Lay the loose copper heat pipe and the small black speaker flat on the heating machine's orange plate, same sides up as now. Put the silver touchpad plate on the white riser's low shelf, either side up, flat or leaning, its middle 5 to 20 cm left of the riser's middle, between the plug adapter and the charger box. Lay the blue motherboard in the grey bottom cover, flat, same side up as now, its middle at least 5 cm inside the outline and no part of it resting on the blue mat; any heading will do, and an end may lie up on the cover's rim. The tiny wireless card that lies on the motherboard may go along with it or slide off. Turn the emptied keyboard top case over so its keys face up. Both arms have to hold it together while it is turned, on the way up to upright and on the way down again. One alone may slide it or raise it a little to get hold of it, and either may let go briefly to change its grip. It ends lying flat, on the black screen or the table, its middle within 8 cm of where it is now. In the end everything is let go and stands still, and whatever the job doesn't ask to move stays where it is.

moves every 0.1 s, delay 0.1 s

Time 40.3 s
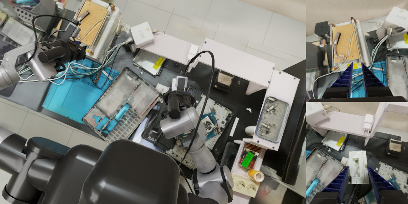C583 R525750297505582557600500491060e552714209 L424742345528579555585507447028e366653265

R498497514e506492517 L504501486
R496497514e508490518 L505500486499498500500
R498497515500499499490 L504500485499498500500
R498497512 L504500489500499499500
R498498512 L503502489499498500506
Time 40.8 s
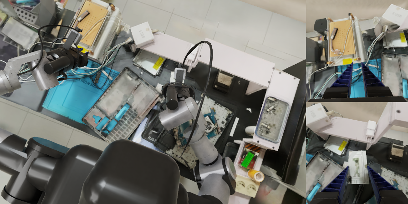C583 R524749304505582557600500491060e553710216 L426742338526580555587506451028e365651264

R497498513e505491514 L503502487499498500506
R497498514500499500490e506489516 L505502486499498499500
R499498515 L504504486
R498499514 L504503487500498500500
R497498515 L504503486499497499500
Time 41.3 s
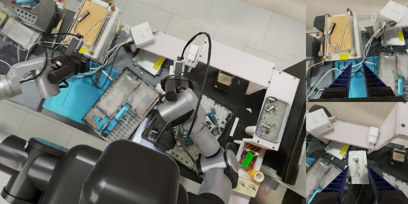C583 R523748311504582558600500492060e554707223 L427743332523580555589505454034e365652262

R498498515e503489515 L505503485
R498498512e506489513 L504503489499498500500
R500499512500499499490 L504506490
R499500513 L504508491500498499500
R498500514 L503511489499497499500
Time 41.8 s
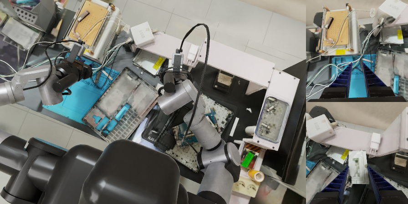C583 R522747318504582558600500493060e554702229 L428746325521581555591504459034e364655261

R498500515 L503511489498497499500
R498500515e500489513 L503510490
R499499515500499500490e502488513 L503511489499498500500
R500499515 L503511488499497500500
R500501511 L503508491
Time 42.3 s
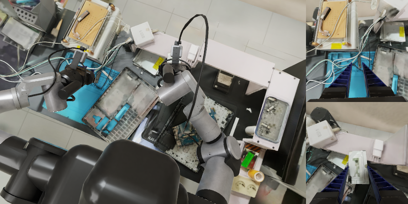C583 R521746326503582558600500494060e553698235 L430751320519582555593503463034e364662259

R498501511 L502510495499498499500
R498501513 L501514497
R498500515e499488513 L500515498499497500500
R499501515e500486513 L500515498499497500500
R502501515500499499490 L501514498499498499500
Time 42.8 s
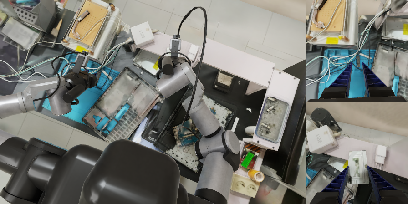C583 R520746332502582558600501495060e551695239 L430757318517582554594502467034e365669257

R500502514 L500514498499498499500
R498501514 L501515498499497500500e503518493
R499500512 L501513497e503516494
R500503511 L500511499
R499506511e496489510 L500512499
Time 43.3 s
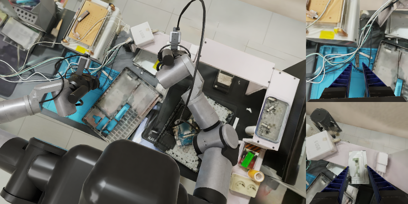C583 R520747339502581558600500495060e548690244 L430764318516583554595501470034e366676255

R498508512e496487510 L500514498500499499500
R502508513 L500514498
R500509512 L500514498
R499508512 L501513499
R500506508 L501509499
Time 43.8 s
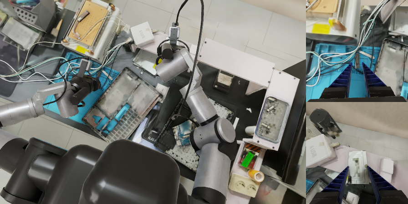C583 R519751345502581558600501496060e545687248 L430770317516583554596500471034e367680253

R501507503 L501508500
R500510501e500495503 L501510500500499500500
R499508500e501494503 L501509499
R503505500 L501506500
R502502500500500499517 L501503500
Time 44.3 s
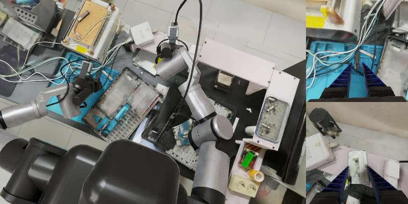C583 R519754346502582558600501495060e543685250 L430774317515583554596501472034e369684252

R501501500500500499517
R501501500500500500511
hold
hold
hold
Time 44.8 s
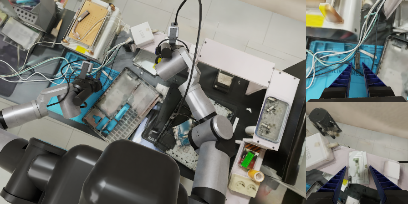C583 R519754347502581558600500496075e543685249 L430774317515583554596501472034e369684252

hold
R500496498
R500492497
R499490498
R498492498
R498493497e507493502
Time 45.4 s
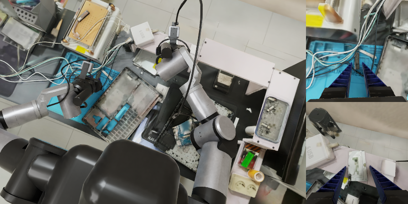C583 R519752346503582558600500495075e545684249 L430774317515583554596500472034e369684252

R498494496e508493502
R500493497
R498494496
R498495496
R498496496
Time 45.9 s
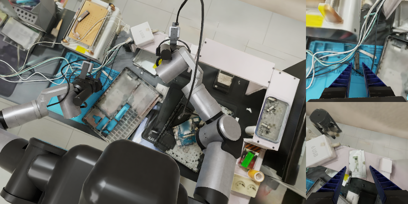C583 R519749344502581558600500495075e548683249 L430774317515583554596500472034e369684252

R499496497
R499496497
R499496497
R498496497e505494501
R499496497e505494501
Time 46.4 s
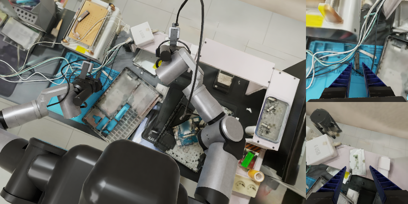C583 R519747342502582557600501495075e550682249 L430774317515583554596500472034e369684252

R499495498
R498496497
R499496497
R499496497
R499497497
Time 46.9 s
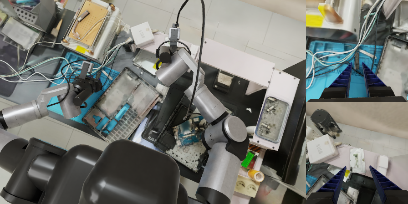C583 R519745341502581558600500495075e552681249 L430774317515583554596500472034e369684252

R498499498
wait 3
L500501500
L500503500
L500505500500501500500
L500505500
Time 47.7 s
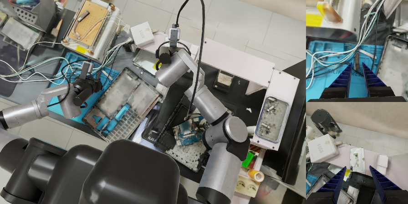C583 R519745340502582558600500495075e553681248 L430775317515583554596500472034e369685252

L499503500
L500503500
L500504500
L500505500499501500500
L500504501
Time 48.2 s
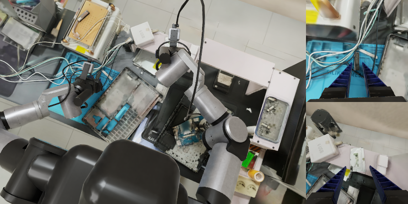C583 R519745340502582558600500496075e553681248 L430777317516583553596500471034e370686252

L499502501
L499503500
L500505499
L500505500
L500504500
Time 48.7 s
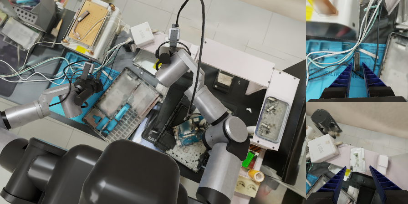C583 R519745340502582558600500496075e553681248 L430779317516583553596500470034e370686252

L500503500
L500503500
L499504500
L500500500
L500500500500500500500
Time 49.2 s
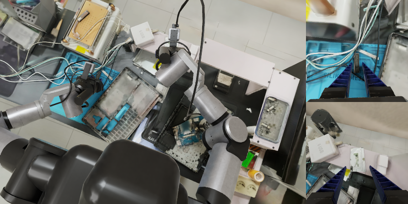C583 R519745340502582558600500496075e553681248 L431780318517583554595500470034e371687252

hold
hold
L499500498
L499500497
L499499498500500500466
